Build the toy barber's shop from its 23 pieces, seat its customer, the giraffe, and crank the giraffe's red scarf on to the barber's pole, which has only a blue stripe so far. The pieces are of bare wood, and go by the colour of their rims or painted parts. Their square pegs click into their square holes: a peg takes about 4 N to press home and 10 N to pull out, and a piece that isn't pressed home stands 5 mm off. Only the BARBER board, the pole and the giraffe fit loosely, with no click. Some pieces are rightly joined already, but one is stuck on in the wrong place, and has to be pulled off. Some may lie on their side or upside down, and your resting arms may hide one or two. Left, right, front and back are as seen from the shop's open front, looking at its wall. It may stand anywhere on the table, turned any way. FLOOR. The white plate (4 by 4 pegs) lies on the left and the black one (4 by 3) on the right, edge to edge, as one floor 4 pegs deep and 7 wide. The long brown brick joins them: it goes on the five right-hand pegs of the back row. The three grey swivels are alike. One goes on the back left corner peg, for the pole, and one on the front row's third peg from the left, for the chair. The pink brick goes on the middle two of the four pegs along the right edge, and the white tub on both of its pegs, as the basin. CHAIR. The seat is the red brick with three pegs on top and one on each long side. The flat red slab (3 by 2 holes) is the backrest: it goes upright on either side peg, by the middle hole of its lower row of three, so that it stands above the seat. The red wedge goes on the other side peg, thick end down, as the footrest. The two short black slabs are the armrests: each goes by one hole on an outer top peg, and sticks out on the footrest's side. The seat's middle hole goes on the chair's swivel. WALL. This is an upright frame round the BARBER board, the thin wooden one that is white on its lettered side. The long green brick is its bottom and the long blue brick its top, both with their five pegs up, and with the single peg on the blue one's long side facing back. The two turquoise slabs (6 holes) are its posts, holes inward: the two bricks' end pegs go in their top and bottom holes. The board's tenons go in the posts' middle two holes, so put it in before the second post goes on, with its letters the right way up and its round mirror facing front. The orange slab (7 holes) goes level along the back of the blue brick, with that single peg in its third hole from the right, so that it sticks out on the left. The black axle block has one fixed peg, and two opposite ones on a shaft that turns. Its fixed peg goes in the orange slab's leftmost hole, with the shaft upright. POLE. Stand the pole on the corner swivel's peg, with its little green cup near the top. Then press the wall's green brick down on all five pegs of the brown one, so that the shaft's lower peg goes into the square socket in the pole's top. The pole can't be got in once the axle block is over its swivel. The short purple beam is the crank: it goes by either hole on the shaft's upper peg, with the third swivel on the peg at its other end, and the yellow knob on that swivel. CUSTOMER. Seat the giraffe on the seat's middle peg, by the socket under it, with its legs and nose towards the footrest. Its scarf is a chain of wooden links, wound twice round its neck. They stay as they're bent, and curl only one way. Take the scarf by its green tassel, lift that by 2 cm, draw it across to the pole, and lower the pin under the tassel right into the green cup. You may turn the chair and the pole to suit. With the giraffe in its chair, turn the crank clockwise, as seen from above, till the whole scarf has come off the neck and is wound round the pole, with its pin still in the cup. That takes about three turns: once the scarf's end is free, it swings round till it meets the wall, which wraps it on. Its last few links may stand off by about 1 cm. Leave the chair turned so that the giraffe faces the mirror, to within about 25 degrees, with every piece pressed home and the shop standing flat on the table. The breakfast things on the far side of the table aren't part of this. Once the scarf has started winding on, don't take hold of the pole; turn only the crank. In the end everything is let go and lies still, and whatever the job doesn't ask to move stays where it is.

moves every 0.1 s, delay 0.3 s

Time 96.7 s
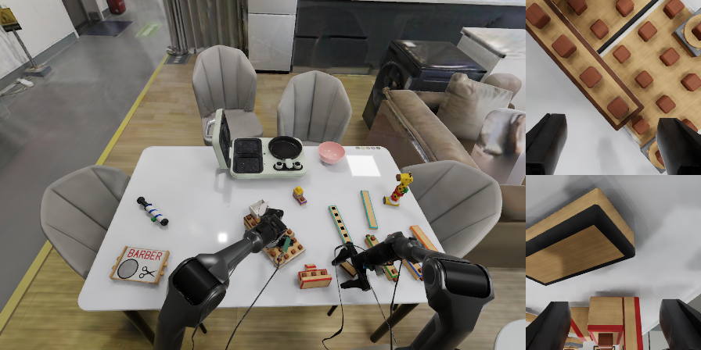C547 R570714337439579493513501401059 L512703359496595532599508489060

L493488519510478499500
L493488519510478500500
L493488519510478500500
L492487519510479500500
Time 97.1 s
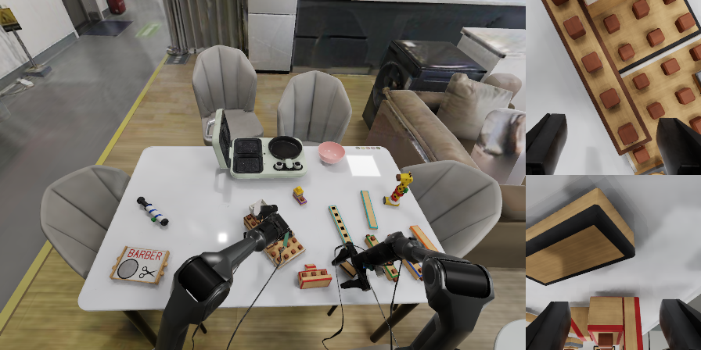C547 R570714337439579493513501401059 L509703365488592537598506518060

L491487519511479500500
L491488518510482501500
L491490516509486501500
L491490515508489502500
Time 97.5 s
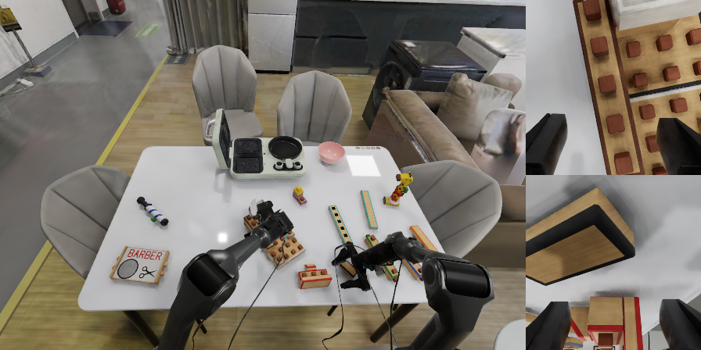C547 R570714337439579493513501401059 L507703368480590539592503540060

L492489512507494502500
L492489512506496502500
L492490512505497502500
L492492513505497502500
